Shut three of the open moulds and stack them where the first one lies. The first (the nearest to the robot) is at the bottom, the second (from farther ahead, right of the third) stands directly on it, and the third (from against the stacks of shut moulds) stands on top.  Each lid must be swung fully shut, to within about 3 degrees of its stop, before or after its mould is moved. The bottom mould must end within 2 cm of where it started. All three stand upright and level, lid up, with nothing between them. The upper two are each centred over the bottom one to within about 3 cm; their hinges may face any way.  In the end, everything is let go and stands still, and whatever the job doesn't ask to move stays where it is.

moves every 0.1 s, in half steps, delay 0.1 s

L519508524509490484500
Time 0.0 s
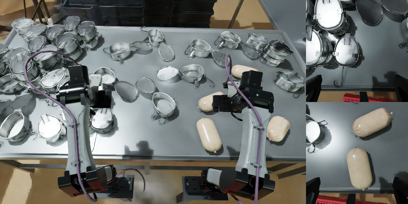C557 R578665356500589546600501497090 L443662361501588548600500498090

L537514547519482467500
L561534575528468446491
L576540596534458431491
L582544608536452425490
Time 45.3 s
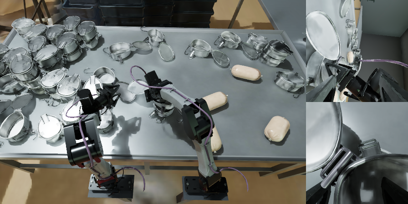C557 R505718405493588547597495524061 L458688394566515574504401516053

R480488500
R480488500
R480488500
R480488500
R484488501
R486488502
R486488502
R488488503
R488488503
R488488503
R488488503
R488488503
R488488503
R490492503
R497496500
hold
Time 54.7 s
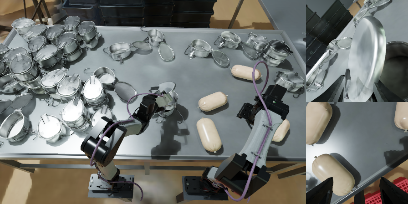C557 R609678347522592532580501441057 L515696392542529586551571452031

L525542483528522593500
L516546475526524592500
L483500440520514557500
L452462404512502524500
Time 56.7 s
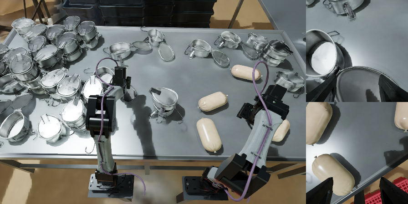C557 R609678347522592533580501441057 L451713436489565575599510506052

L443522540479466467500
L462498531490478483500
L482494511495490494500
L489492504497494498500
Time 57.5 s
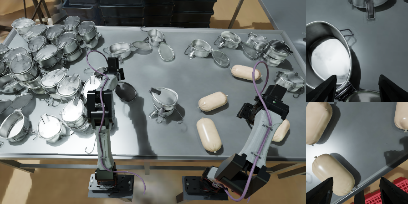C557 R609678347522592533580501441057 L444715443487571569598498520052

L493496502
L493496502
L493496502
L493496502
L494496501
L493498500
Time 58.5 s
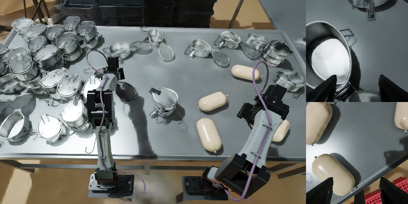C557 R609678347522592533580501441057 L444714443487572569598498520052

L478508513504492501500
L463516527510484503500
L453536540512478504500
L449550545514476505500
L457550545512482504500
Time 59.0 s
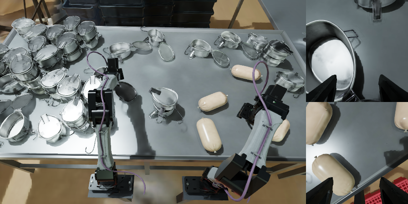C557 R609678347522592533580501441057 L439723448481570569596498528052

L466542542509490504500
L475530537505494504500
L481524533502498501500
L484524525499500502500
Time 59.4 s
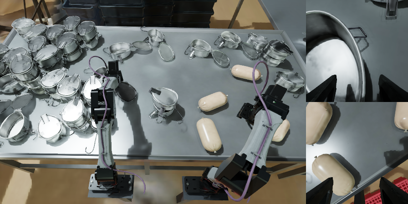C557 R609678347522592533580501441057 L437730454479569569595498530052

L485532516493502502500
L487534510492502501494
L490534510492502501494
L498524509494504501493
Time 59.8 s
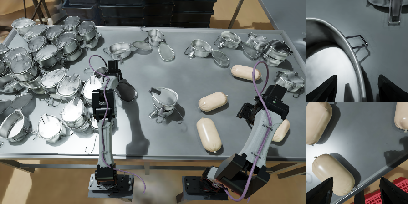C557 R609678347522592533580501441057 L435732457478569569595499531047

L507514508500508500500
L508508503500508500460
L506508502500506500460
L504508501499504502476
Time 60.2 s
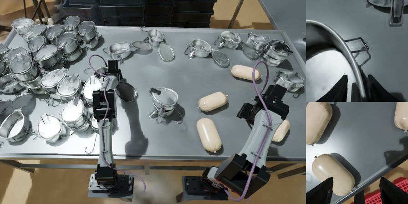C557 R609678347522592533580501441057 L435732459479569570595498530012

L504508498499504502488
L506508499499504502488
L506510499499504502488
L506508499
L504508498
L504510498
L506510499
L506508499
L504508498
L504510498
L506510499
L506508499
L504510498
L504508498
L506508499
L506508499
L510476503502504504490
L518442506506502505490
L525396506512500507490
L530350507518498509490
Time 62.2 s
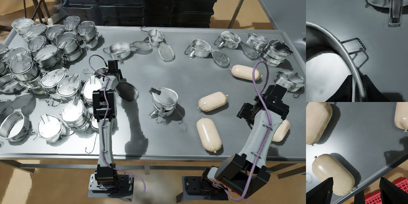C557 R609678347522592533580501441057 L436733458479570569595499530012

L542306497520498507490
L550264493524498505490
L549228491528498506490
L542206491534496505490
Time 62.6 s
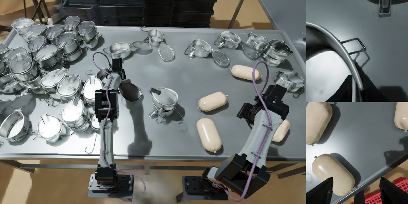C557 R609678347522592533580501441057 L446722453480574564596501528012

L544206485536498505490
L547220473534500505490
L579262454529518504490
L607296443526534502490
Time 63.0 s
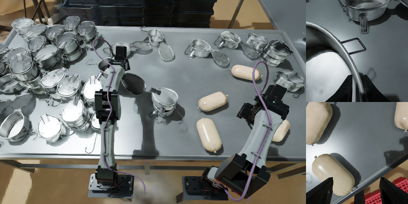C557 R609678347522592533580501441057 L454699451482571568597500526012

L627316437533544499490
L635322439540548497490
L635336439541546495490
L631340441542542494490
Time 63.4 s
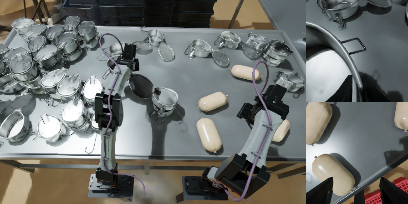C557 R609678347522592533580501441057 L477690436500572570600498503012

L628348438542538494490
L626356434540538493490
L624364430539534491490
L624372430538532489490
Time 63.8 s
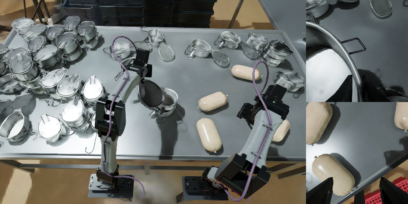C557 R609678347522592533580501441057 L495687425512571569599496486012

L621378431538528486490
L620384432538526483490
L616386434537522480490
L615388436536518479490
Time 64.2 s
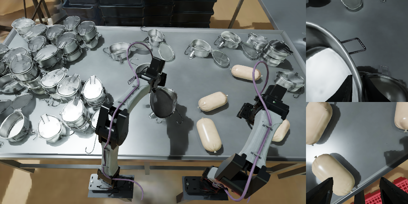C557 R609678347522592533580501441057 L517687409525571566595495469012

L605390443536514479490
L597394450536512479490
L574418468534506481490
L556442485533500482490
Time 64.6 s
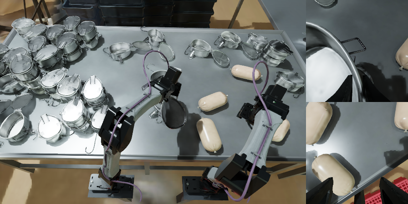C557 R609678347522592533580501441057 L534690397533570563591494459012

L534456501532496481490
L521462516532494481490
L512454524530494483490
L513448527530494483490
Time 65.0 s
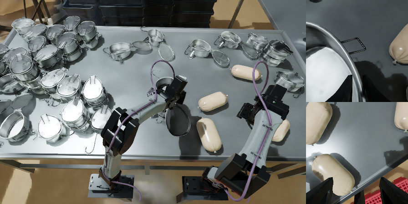C557 R609678347522592533580501441057 L536697395533569564591494459012

L511454523525496486490
L508468519520496490490
L505482514513498492490
L502490511511498496490
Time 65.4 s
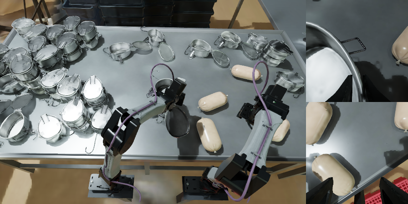C557 R609678347522592533580501441057 L536699395533568565591495459012

L502496501505502496490
L502506491500506500490
L502506491500506500490
L502504491
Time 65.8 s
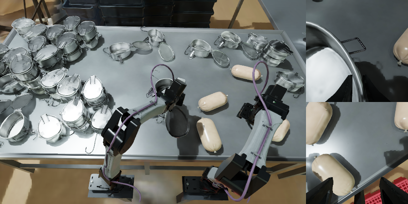C557 R609678347522592533580501441057 L535699395532568566591496459012

L502504491
L500504493
L500504493
L500504493
L500504493
L502504491
L500504493
L500504493
L502504494
L500504493
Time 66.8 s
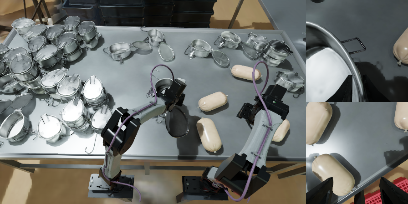C557 R609678347522592533580501441057 L535699395533567566591496459012

L500504493
L502486501501504498490
L503466510504506498490
L507460518506508495490
L509454524509508494490
L506472522506506495490
L504488518505504496490
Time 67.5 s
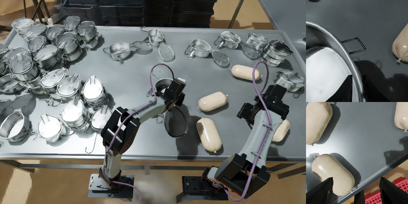C557 R609678347522592533580501441057 L535699395535569564590496456012

L503504512502502497490
L503518510500500497490
L501512508500498497490
L497506508500494497490
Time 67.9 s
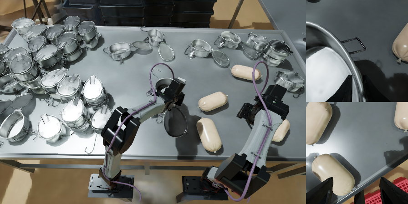C557 R609678347522592533580501441057 L535699396535568564589496455012

L497506508
L497506508
L498506506
L498506506
L498506506
L498506506
L498506506
L498506506
L498506506
L499506504
L499506504
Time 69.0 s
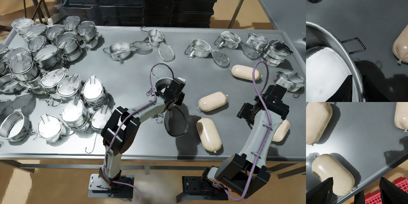C557 R609678347522592533580501441057 L535699396534568565590496457012

L500506503
L499508502
L499508502
L499508502500500500540
L499508502500500500540
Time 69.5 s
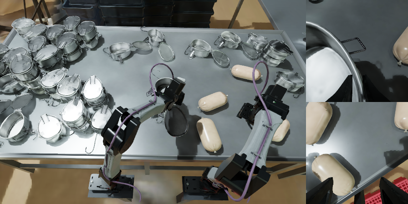C557 R609678347522592533580501441057 L535699397534567566591495458035

L498508499499500502530
L498510493
L499510492496504505500
L499510492496504505500
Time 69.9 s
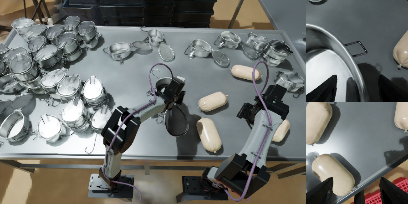C557 R609678347522592533580501441057 L535699397535566566591494459051

L499510492496504505500
L499510492498504506500
L499510492496504505500
L499510492496504505500
L499510492496504505500
L499512492496504505500
L499510492498504506500
L499510492498504506500
L499510492496504505500
L498510493496504505500
L499510492498504506500
L499510492498504506500
L498510493498504506500
L499510492498504506500
L489506474493504510500
L479502457489504514500
L471464446490502513500
L461428436492500511500
L458394426508516516500
L457368421526532519500
